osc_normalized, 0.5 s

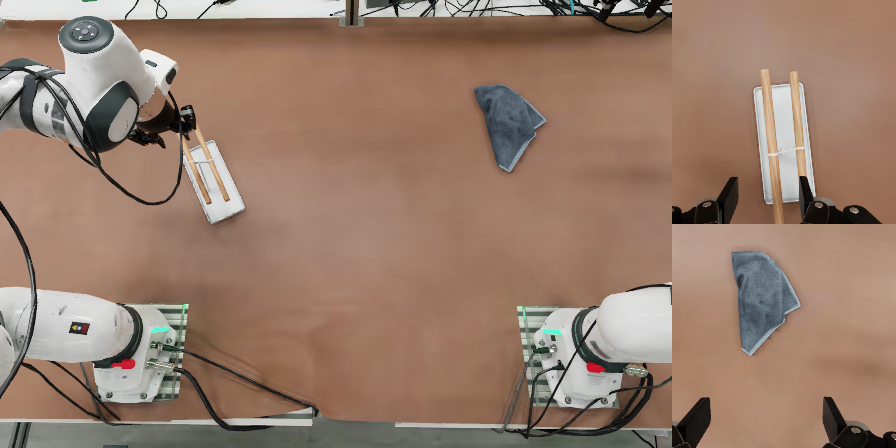R 568 -511 419, -11 0 -99, 11 -99 -1, 89. L 403 396 258, 14 7 -99, 36 -93 -2, 52. Camera -54 27 1029, 32 2 -95, 1 -100 -1

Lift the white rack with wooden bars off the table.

[0.000, 0.000, 0.000, 0.000, 0.000, 0.000, -1.00, -0.054, -0.053, -0.324, 0.034, -0.095, 0.101, 0.10]
